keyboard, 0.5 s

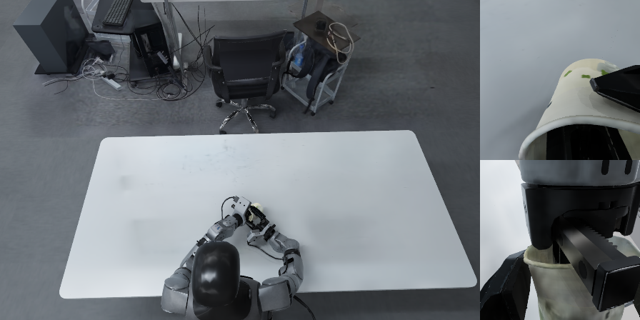R 22 1110 442, -71 -15 68, 40 -89 23, 65. L 46 1128 468, 61 46 65, 77 -16 -61, 0. Camera 1196, -1 85 53, 100 1 0

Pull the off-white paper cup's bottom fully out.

R> a1 x4 L> r1
